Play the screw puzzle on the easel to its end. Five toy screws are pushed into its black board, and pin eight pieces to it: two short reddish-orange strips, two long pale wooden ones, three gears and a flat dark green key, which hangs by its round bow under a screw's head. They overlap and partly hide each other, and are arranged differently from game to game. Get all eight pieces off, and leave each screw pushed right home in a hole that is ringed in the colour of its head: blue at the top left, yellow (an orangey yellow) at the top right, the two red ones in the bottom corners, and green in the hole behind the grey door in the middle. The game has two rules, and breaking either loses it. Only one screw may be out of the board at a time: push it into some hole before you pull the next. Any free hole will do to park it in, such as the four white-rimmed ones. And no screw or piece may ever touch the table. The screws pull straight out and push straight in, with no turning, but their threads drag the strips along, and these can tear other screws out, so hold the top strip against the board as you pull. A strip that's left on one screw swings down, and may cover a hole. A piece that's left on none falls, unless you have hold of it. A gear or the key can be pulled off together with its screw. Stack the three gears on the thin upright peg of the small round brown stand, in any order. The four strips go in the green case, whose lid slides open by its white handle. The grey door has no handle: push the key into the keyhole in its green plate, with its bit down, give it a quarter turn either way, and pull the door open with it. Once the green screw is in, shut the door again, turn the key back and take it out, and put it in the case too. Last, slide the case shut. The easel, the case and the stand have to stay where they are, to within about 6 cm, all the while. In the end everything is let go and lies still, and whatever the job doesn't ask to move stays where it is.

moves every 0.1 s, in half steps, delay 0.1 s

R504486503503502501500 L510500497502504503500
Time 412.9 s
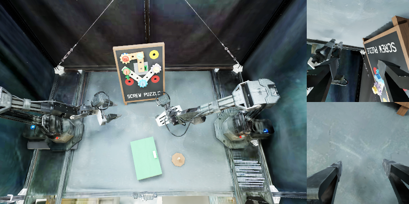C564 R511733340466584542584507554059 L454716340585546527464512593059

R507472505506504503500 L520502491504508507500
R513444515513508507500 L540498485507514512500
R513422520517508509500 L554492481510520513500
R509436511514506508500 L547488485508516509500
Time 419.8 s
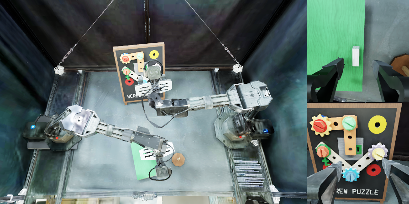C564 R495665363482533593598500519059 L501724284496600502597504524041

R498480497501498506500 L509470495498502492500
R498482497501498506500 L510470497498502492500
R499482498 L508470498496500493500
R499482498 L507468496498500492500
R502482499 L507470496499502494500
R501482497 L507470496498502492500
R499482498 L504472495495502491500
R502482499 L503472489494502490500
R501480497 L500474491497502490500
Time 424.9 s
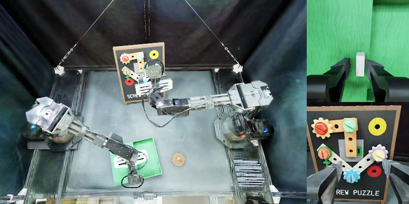C564 R495664363481533593598501519059 L472731277496600502597504525022

R499494498 L478480489
R500496500 L481480490
L488480491
L485480490
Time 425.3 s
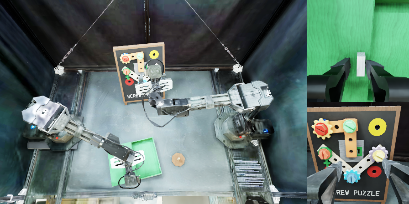C564 R495664363481533593598502519059 L469731277497600502597503525022

L482480489
L481482490
L482480489
L483480486497502499500
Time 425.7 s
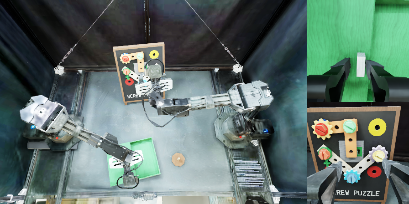C564 R495664363481533593598502519059 L468731277497600502597503525022

L488482486
L490482487
L490482487
L489482488
L489482488
L489482488
L491482489
L490482487
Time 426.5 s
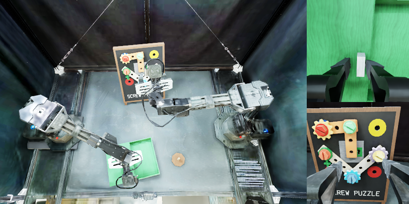C564 R495663363481533593598502519059 L467731277496600502597503525022

L494484490
L497484490
L497486490
L498486492
L498486492
L498486492
L497486490
L498486492
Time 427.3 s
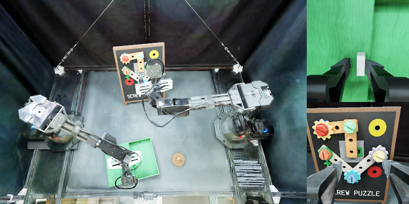C564 R495663363481532593598502520059 L466731276496600502597503525022

L498486492
L500490496
L502494499
L502496499
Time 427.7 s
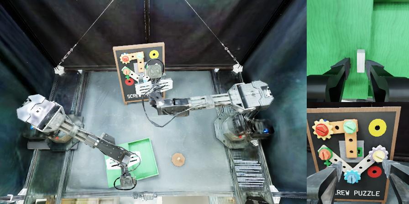C564 R495663363481532593598502520059 L465729275497600501597503525022

L502496499
L503496501
hold
L503496501
hold
L502496499
L502496499
R496506497501500497500 L505500502500500500510
R494512494 L510506506502500499510
R494510494 L511504508502500499506
R496512497 L512504509
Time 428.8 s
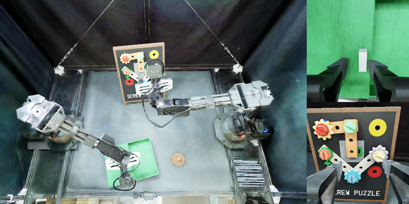C564 R495663363481532593598502520059 L465729275496600501597504524030

R495514498 L514494508
R496512500 L514484508500498496500
R496510500 L518470508
R496510500 L520458512502500495500
